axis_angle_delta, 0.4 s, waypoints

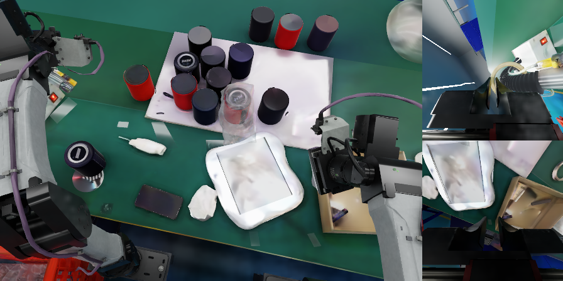R 268 -204 163, 36 19 -91, 46 -89 0, 29. L 416 527 313, 68 51 -52, -59 -4 -81, 11. Camera 51 19 797, 39 7 -92, 19 -98 0

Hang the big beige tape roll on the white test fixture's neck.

right position: 0.0 0.0 0.0; rotation: -0.86 0.31 -0.41 0.3; gripper: 2.9
left position: 0.5 0.6 -0.3; rotation: 0.12 0.97 0.23 1.4; gripper: 0.0
